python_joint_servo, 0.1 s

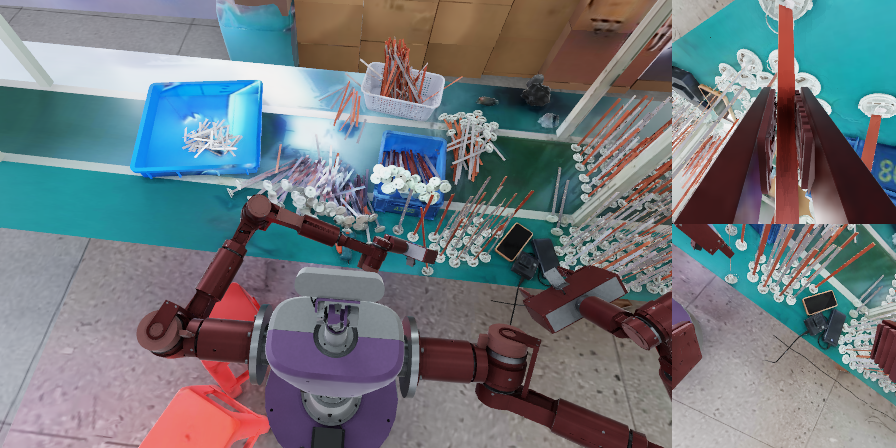R joints 142 31 -61 -117 138 106 4, 183 -473 485, 57 1 -82, 48 -81 33, 92. L joints -9 109 21 -81 -62 38 84, 412 -284 108, 28 -59 -76, 47 77 -43, 9. Camera -160 -2 1329, 47 3 -88, 8 -100 2
right.servo_j([2.471, 0.547, -1.066, -2.049, 2.413, 1.842, 0.069])
right.gripper.move(0.092)
left.servo_j([-0.163, 1.900, 0.375, -1.411, -1.085, 0.659, 1.465])
left.gripper.move(0.009)

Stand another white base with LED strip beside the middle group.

left.servo_j([-0.322, 1.951, 0.509, -1.435, -1.042, 0.639, 1.606])
left.gripper.move(0.000)
